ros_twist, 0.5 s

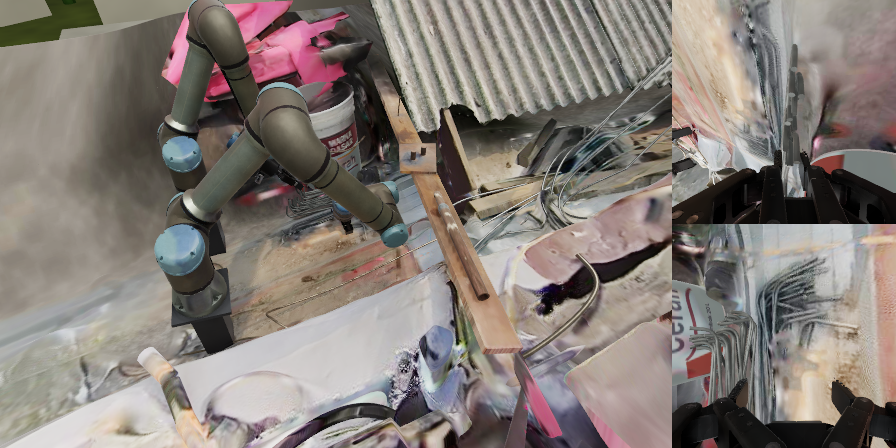R 499 49 49, 14 58 -80, 10 -82 -57, 87. L 384 283 30, 72 -38 -58, 9 88 -46, 20. Camera 216 -903 1032, 18 67 -72, 97 -26 0

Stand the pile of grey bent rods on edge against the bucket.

right_twist: {linear: {x: 0.000, y: 0.000, z: 0.000}, angular: {x: 0.00, y: 0.00, z: 0.00}}
right_gripper: {position: 0.087}
left_twist: {linear: {x: 0.000, y: 0.005, z: -0.004}, angular: {x: -0.04, y: -0.03, z: 0.00}}
left_gripper: {position: 0.000}
